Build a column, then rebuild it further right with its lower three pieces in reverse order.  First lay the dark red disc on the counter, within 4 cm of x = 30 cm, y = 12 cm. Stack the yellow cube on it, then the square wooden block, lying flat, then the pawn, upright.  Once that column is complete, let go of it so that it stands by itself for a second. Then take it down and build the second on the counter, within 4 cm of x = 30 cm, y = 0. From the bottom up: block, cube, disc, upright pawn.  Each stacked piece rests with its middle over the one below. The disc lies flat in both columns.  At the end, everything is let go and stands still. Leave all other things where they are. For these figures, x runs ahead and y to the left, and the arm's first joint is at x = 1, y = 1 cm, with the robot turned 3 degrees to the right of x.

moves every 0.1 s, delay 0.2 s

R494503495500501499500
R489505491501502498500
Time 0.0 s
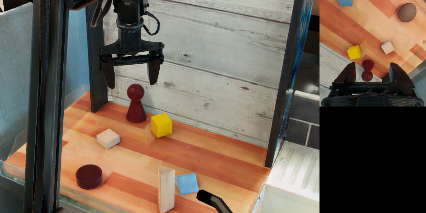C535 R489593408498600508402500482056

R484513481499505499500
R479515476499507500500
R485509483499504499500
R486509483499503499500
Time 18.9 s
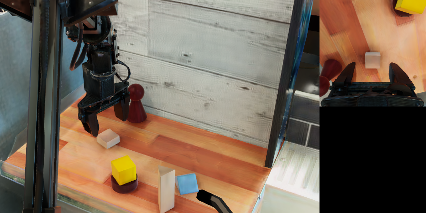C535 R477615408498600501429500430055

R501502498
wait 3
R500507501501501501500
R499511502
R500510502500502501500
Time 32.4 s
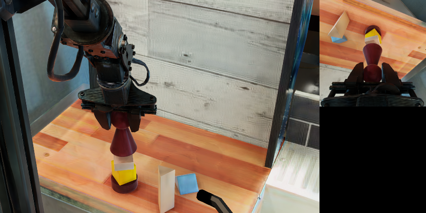C535 R487594382504593538401499513030

R500509499
R500507499
R499504499
R498502500
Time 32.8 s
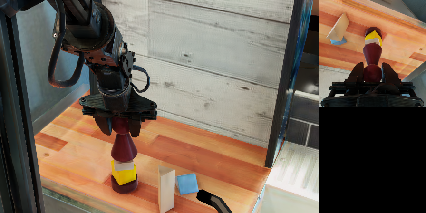C535 R487597382505593538401500513030

R498501500
hold
hold
hold
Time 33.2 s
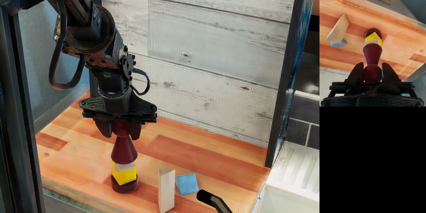C535 R487597382504593537401500513030

R499500500500499500527
R499500500500499500527
R500500500500500500523
R500500500500500500505
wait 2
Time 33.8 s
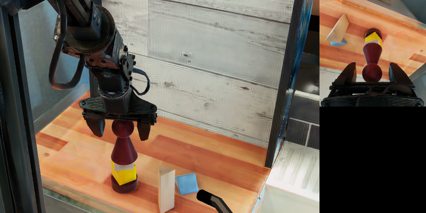C535 R487597382504593537401500513055

hold
R501492501496500501500
R502483502492501501500
R502479503491501501500
R502480503491501501500
R501486502490500501500
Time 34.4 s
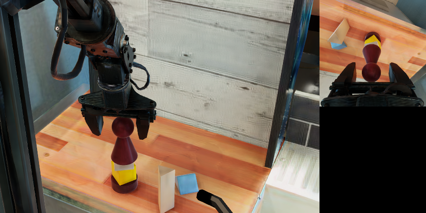C535 R486596381503596528401499513055

R501491503490500501500
R501496502490500501500
R500500502490500501500
R500509501490500501500
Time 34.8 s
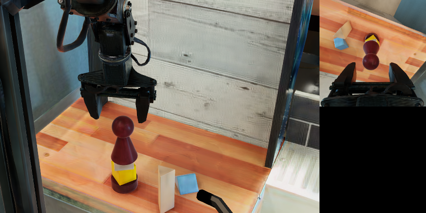C535 R486590382501599515401499513055

R500513501491500500500
R500512500493500500500
R499510500497500500500
R500508501
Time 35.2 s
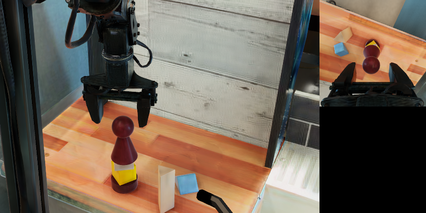C535 R486593382499600503401499513055

R500507501
R500506501
R500507500
R499507500
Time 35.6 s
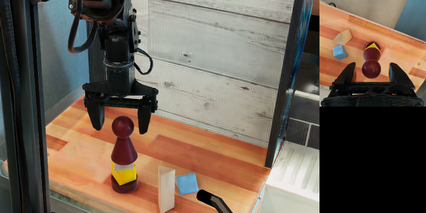C535 R487596382499600501401499513055

R500505500
R500502500500500501500
hold
hold
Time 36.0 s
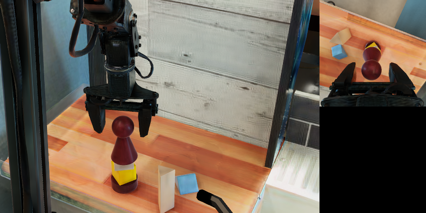C535 R487597382499600502401499513055

hold
hold
R500500499500500500460
R500500499500500499460
R500500499500500500460
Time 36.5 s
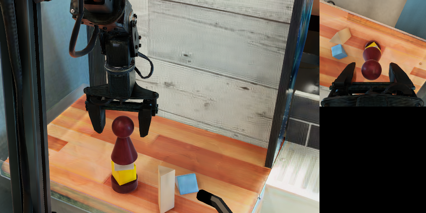C535 R487598382499600502401499513049

R500500500500500500470
R500500500500500500470
R500499500500500500470
R501488501
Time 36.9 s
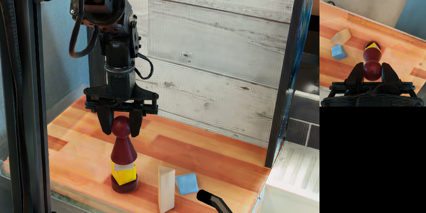C535 R487598382499600502401499514030

R501478501501500500490
R508474505501497500490
R517472513502494500490
R525487519502493500490
R530503522502493500490
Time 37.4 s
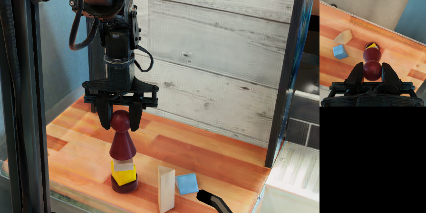C535 R487593382499600498400499509030

R532512522502493500490
R529523518500493500490
R527527516500492500490
R523525514500493501490
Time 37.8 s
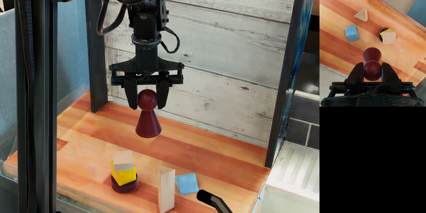C535 R497593391500600502400500495030

R516526507499497501490
R508525503
R504522500
R502516500
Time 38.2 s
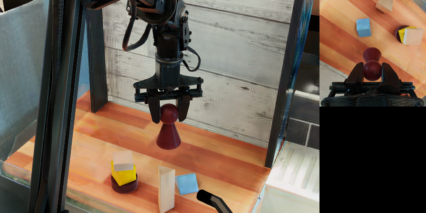C535 R503603395499600502401500486030

R502512500
R501511498
R500510498499500501490
R500509498
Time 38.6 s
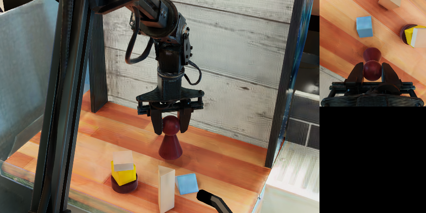C535 R504608396500600503401500486030

R501505499
R501505500
R500507500
R500505499
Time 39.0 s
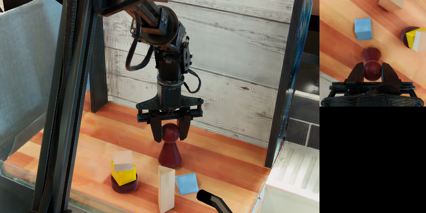C535 R504611396499600502401500485030

R500503500
R500500501
R500500501
hold
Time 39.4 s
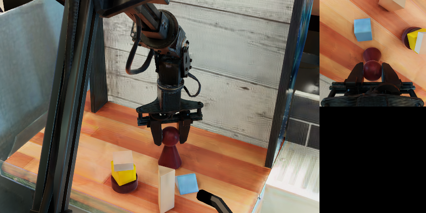C535 R504612396499600502401500485030

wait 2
R499501500500500500526
R500501500499500500527
R500500501500500500523
R500499501500500500506
R500498501
R500498502
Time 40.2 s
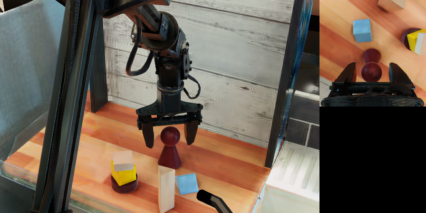C535 R503613395499600501401499485055

R500499502
R501488502
R502478502
R498470502502500499500
R493466502503499498500
R483468495504499498500
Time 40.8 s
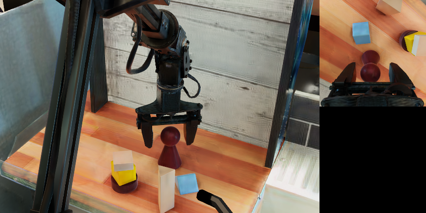C535 R503611394498600498401498485055

R474476486503499498500
R474483484502498499500
R471492484502497499500
R471501481501498499500
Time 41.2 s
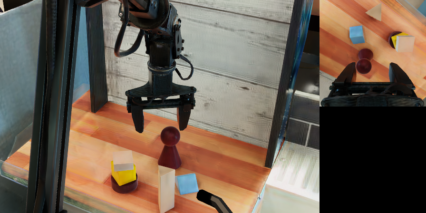C535 R499602391498600500401498488055

R472504481
R478508486500498500500
R484512490
R487513492499498500500
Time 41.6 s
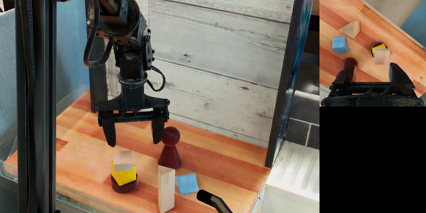C535 R490604384499600500401499487055

R491510493
R494509496
R496509498
R497510499
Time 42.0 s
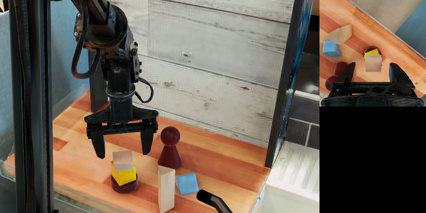C535 R486607382499600502401499485055

R497508497
R497508497
R497508498
R498506498
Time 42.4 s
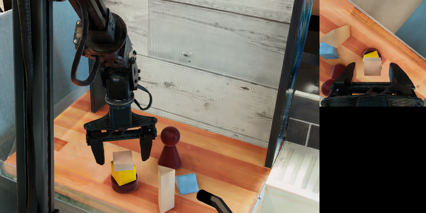C535 R486610381499600502401499485055

R500503499
R502501500500500500500
hold
hold
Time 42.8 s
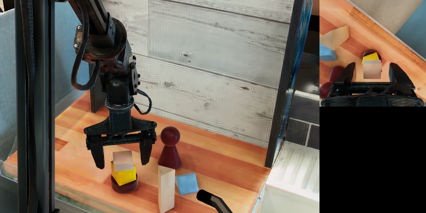C535 R486611381499600501401499485055

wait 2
R500499500500500500460
R500499500500500500460
R500500500500500500460
R500500500500500500473
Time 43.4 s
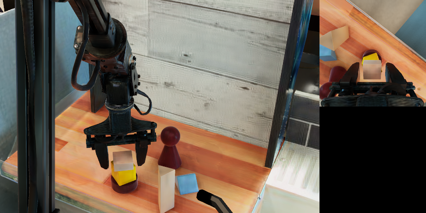C535 R486611381499600501401499485036

R500499500500500500473
R500499500500500500473
R500490500
R501480502
R509472496500499500490
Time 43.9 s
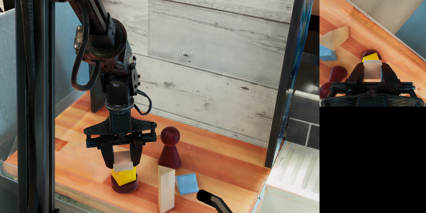C535 R486611381499600501401499485028

R516468492501497500490
R526471488502495500490
R534477485502495500490
R532484484501497500490
